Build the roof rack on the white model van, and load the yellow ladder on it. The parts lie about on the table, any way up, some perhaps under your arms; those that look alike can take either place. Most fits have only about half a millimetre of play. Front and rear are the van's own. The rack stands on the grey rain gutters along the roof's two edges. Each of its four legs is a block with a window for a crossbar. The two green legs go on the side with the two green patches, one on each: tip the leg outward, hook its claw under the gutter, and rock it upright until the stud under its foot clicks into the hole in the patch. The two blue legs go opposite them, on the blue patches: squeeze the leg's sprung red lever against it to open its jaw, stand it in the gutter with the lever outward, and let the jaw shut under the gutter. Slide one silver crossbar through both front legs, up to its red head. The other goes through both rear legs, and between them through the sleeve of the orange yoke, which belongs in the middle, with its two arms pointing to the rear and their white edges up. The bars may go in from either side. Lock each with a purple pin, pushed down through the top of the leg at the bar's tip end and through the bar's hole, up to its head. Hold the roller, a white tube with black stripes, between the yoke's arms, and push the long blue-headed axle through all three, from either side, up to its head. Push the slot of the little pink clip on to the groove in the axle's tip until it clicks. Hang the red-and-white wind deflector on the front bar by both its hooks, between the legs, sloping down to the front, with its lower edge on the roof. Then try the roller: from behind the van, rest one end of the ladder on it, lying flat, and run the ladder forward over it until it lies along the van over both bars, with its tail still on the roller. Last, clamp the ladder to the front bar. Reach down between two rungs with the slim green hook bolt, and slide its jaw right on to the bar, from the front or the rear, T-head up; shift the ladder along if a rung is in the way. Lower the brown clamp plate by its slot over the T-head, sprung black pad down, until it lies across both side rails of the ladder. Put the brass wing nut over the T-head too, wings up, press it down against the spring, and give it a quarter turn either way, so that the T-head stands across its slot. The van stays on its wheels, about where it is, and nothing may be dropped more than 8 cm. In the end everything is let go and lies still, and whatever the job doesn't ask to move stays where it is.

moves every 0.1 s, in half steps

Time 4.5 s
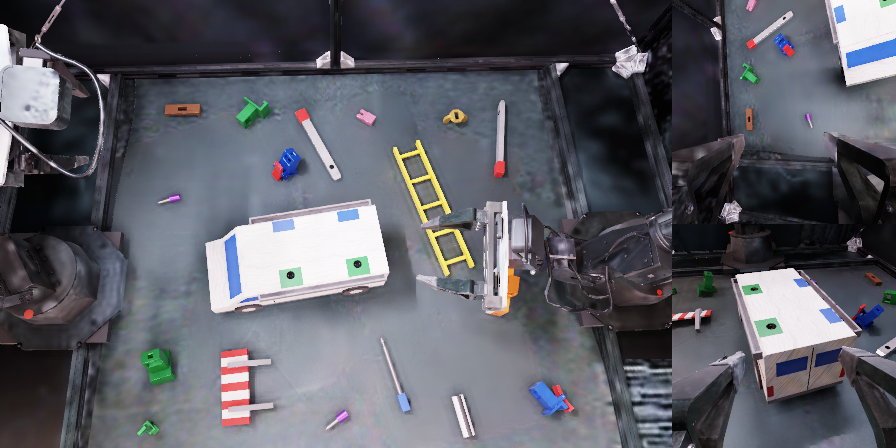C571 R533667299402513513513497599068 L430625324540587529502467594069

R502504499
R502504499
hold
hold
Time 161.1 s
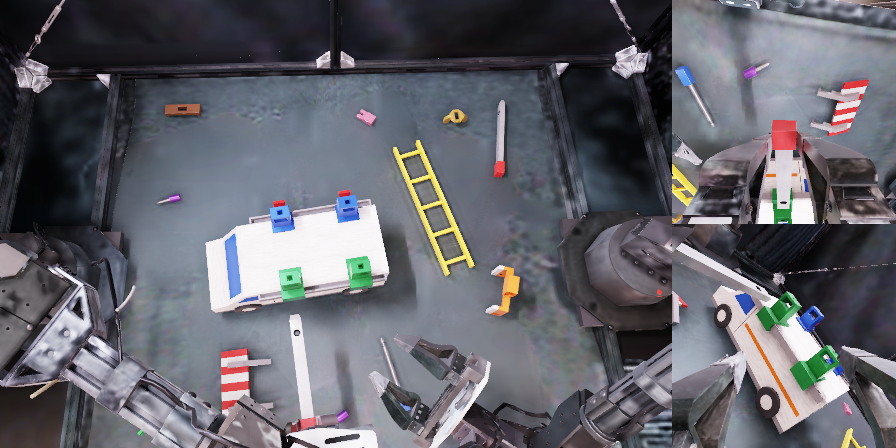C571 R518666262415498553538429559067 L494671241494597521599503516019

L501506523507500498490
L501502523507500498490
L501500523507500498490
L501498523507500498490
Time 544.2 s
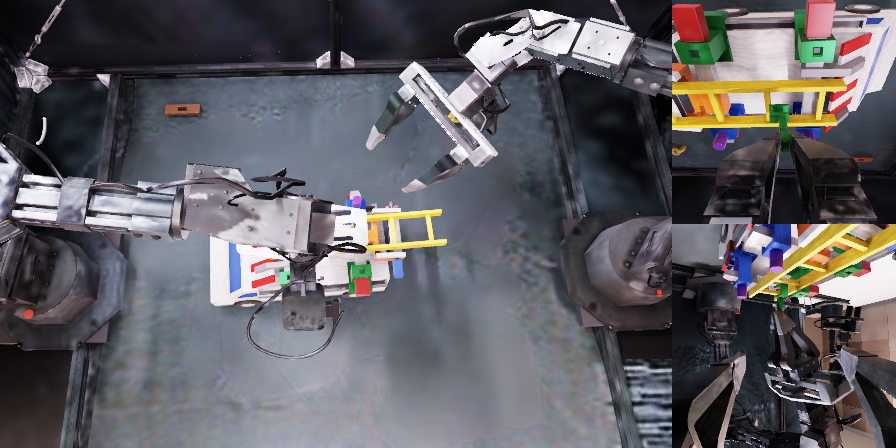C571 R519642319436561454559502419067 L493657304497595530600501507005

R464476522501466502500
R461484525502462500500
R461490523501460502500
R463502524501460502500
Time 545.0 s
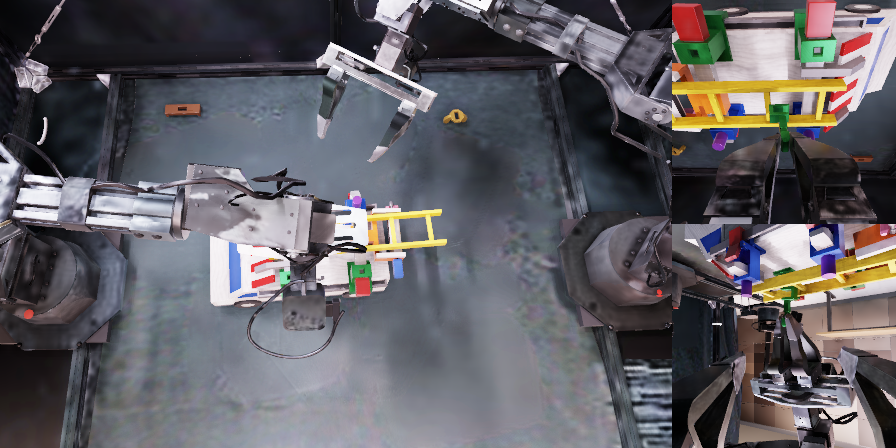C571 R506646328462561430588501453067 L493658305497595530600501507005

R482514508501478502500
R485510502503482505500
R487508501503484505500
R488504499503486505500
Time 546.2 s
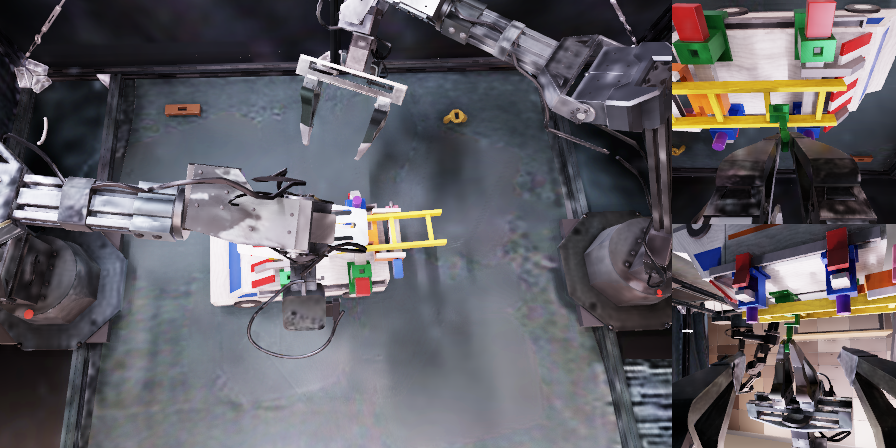C571 R502653331474561425595501468067 L493658305497595530600501507005

R498486493
R498484493
R499486494
R499488496
R500490498
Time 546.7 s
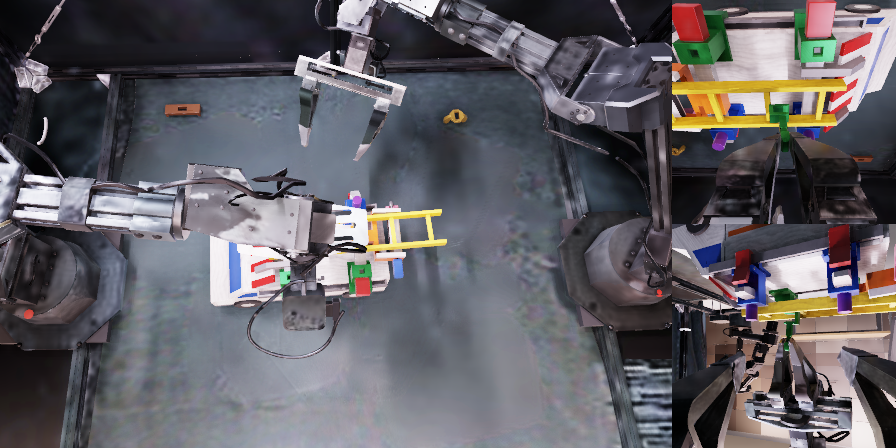C571 R501653330474561425595502469067 L493658305497595530600501507005

R500490498
R500490500
R500494500
hold
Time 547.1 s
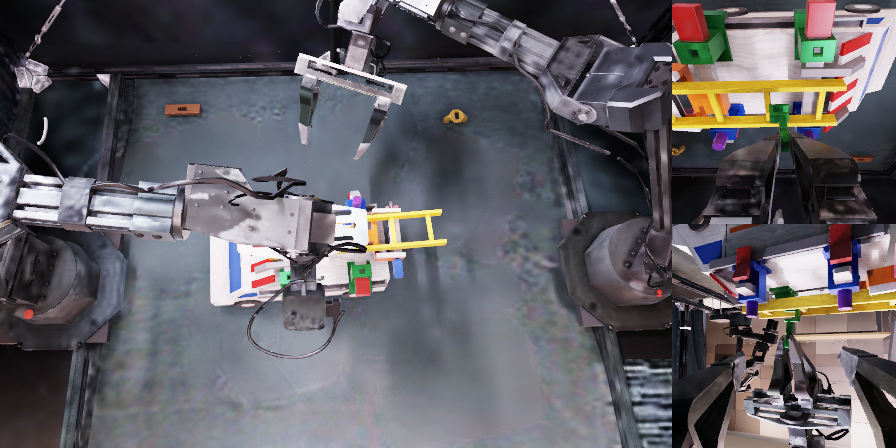C571 R501652330474561425595503469067 L493658305497595530600501507005

hold
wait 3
L497498497500500502495
L493496496501498504495
L491496496501498506495
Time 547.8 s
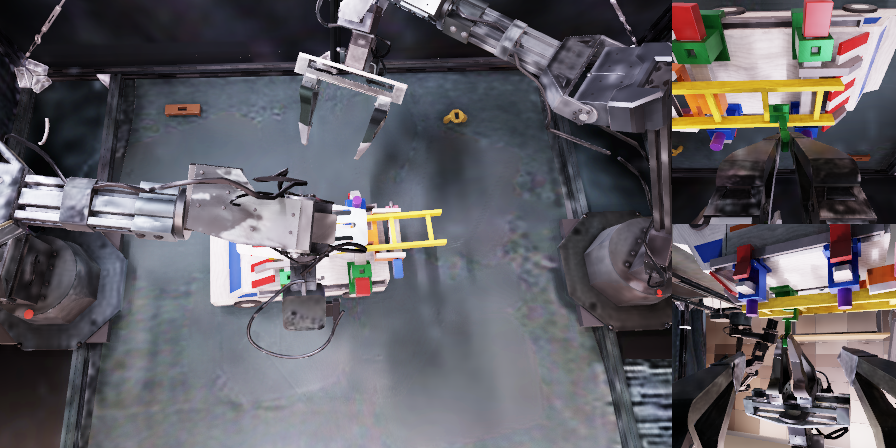C571 R501652330474561425595504470067 L493658305496595530600502508005

L491500494
L493504494
L493508494
L491508494
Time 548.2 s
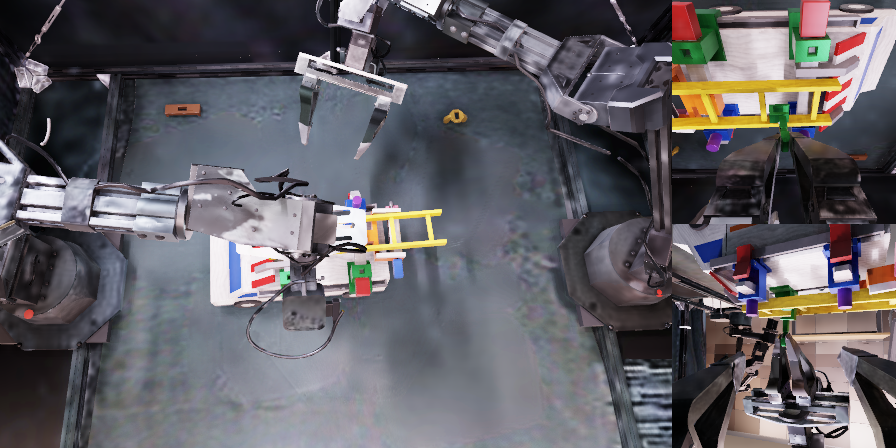C571 R501652330474561425595504470067 L492658305494595530600504509005

L493510494
L493512494
L493512494
L493514494
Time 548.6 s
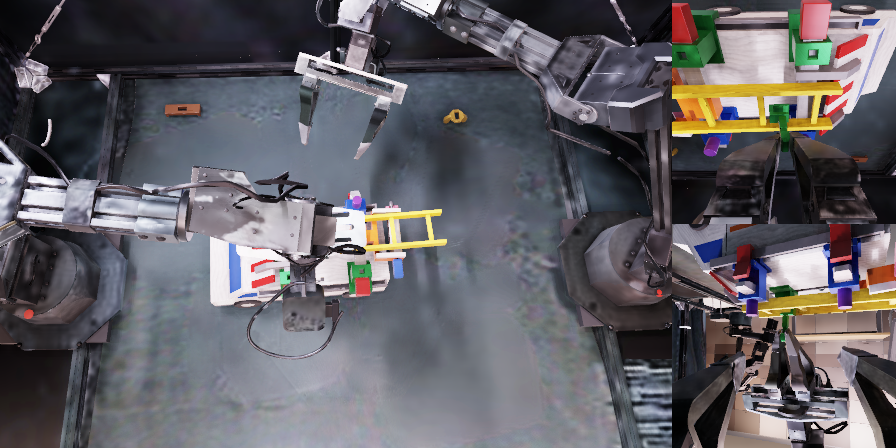C571 R501652330474561425595504470067 L492660305494595530600503509005

L493514494
L493514496
L493516496
L493516494
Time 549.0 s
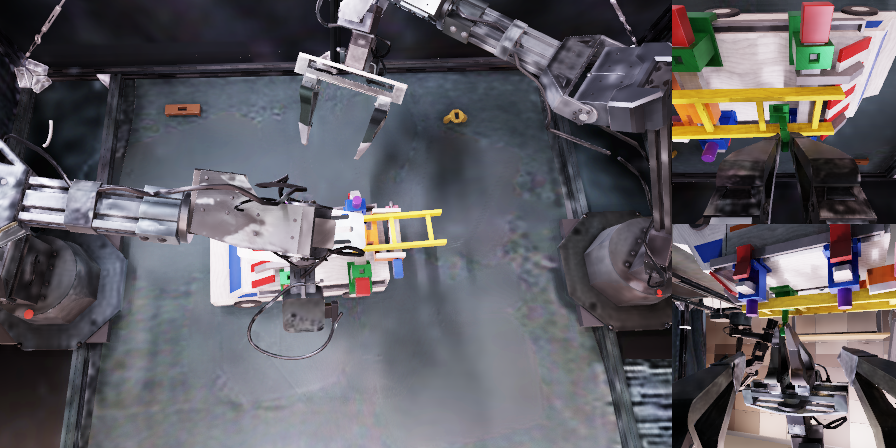C571 R501652330474561425595503470067 L492661305494595530600503509005

L493516494
L493514494
L491512496
L489508495
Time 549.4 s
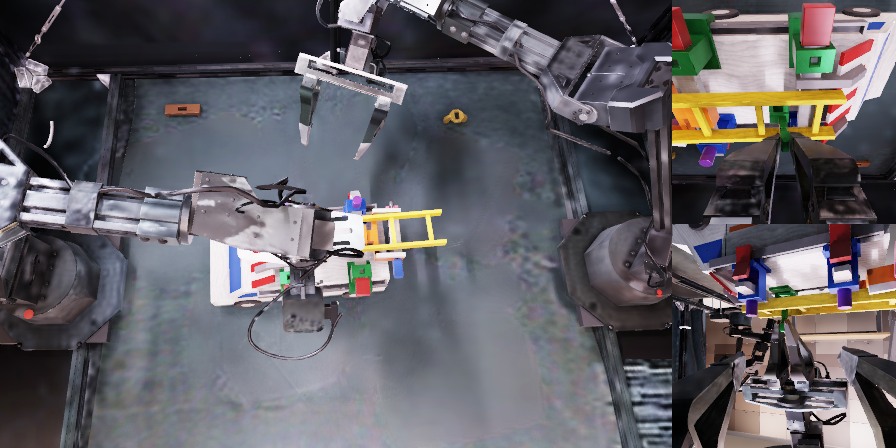C571 R501652330474561425595503470067 L492663305495595530600503509005

L489506495
L491504496
L493500494
L493502494
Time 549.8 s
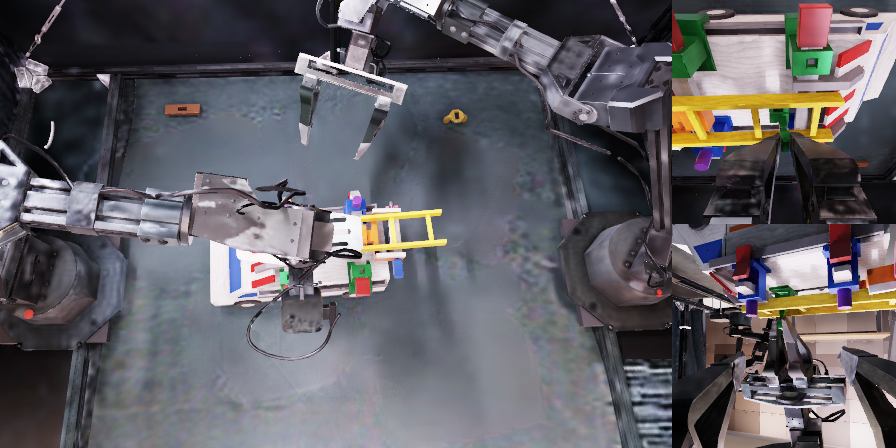C571 R501652330474561425595503470067 L491664305494595530600504509005

L495498497
L495498495
L497494495
L500494500
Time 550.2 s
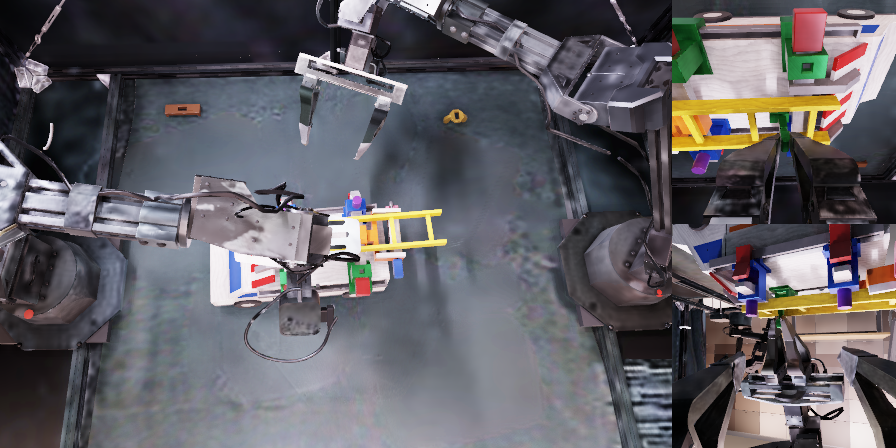C571 R501652330474561425595503470067 L490664304493595530600504508005

L500496500
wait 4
L502500499
L506502501500502500495
L506502501
L506502501
hold
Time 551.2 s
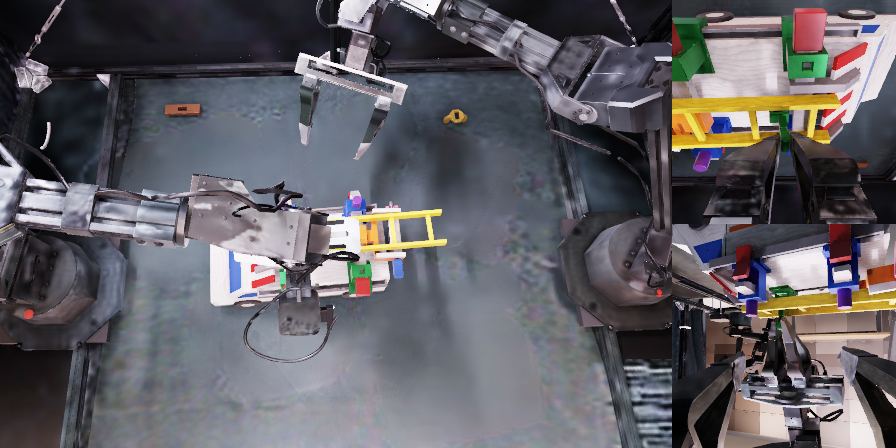C571 R501652330474561425595503470067 L490664304494595530600504508005

L504500499
hold
hold
L504502501
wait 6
L500498502
L502498500500500502495
hold
hold
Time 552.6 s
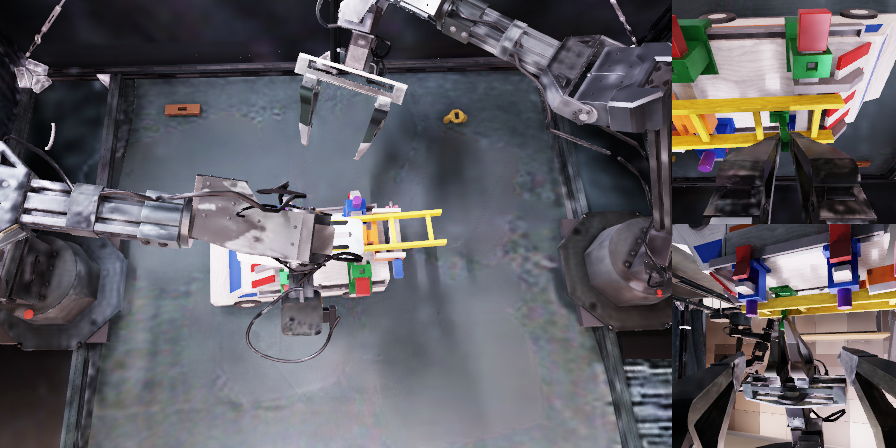C571 R501652330474561425595503470067 L491664304494595530600504507005

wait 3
L494498499
L490498498
L488496499
L487496501
L485496501
L484494500
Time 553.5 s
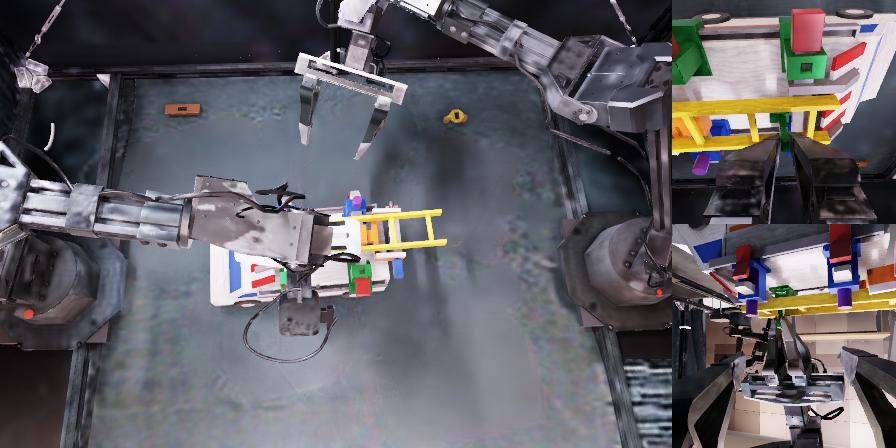C571 R501652330474561425595503470067 L490664304493595530600505508005

L482494498
L480494499
L480494499
L480494499
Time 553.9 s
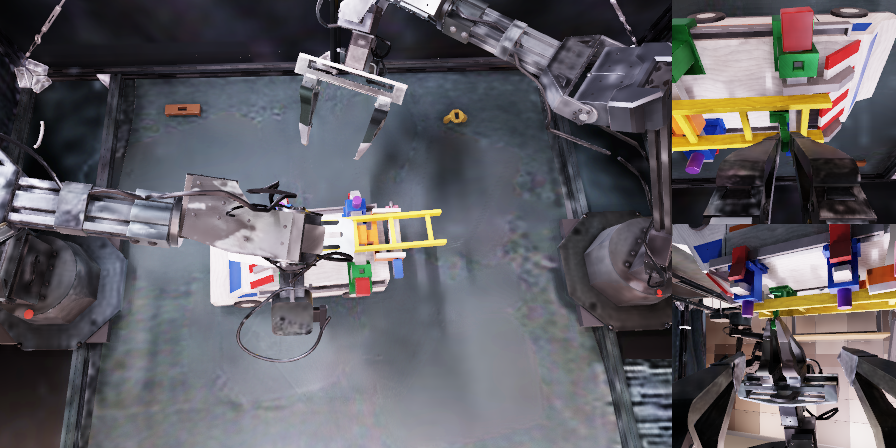C571 R501652330474561425595503470067 L488664304493595530600505507005

L480494499
L500500500
L500500500
hold
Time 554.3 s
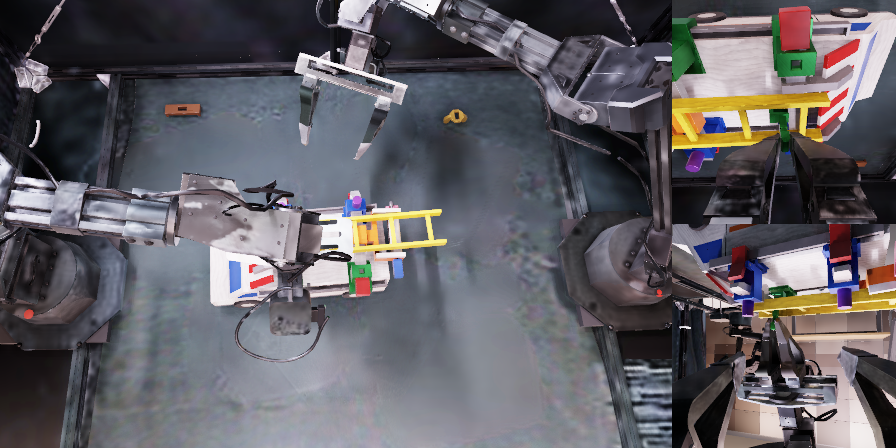C571 R501652330474561425595503470067 L488663304494595530600504507005

hold
hold
L494500499500494500495
L492498500500486500495
